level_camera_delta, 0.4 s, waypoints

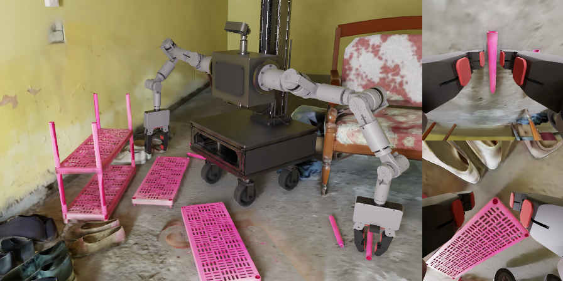R -381 946 2398, -7 100 1, 76 4 65, 106. L 705 1021 1386, 11 96 26, -90 -2 44, 53. Camera 1042, 0 34 94, 100 0 0

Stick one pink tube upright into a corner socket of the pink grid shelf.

R500500500500500500499 L499502499499499500473
